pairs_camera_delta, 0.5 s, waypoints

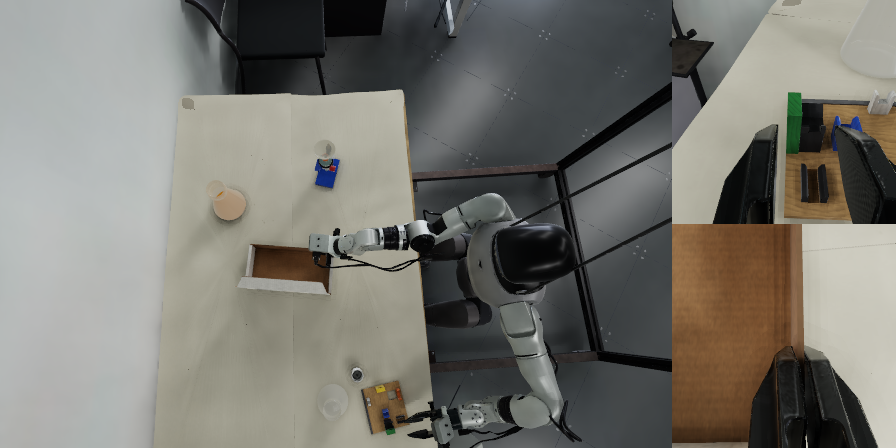R -57 80 1121, -66 14 74, 7 -97 24, 2. L 197 540 971, -94 28 21, -23 -94 24, 27. Camera 1143, 0 -25 -97

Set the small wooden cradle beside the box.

R: position x=+9 y=-5 z=-28 rotation rx=-0.1 ry=-0.5 rz=-0.6 grip=+24 | L: position x=-30 y=+15 z=+12 rotation rx=+0.0 ry=+0.1 rz=-0.2 grip=+1
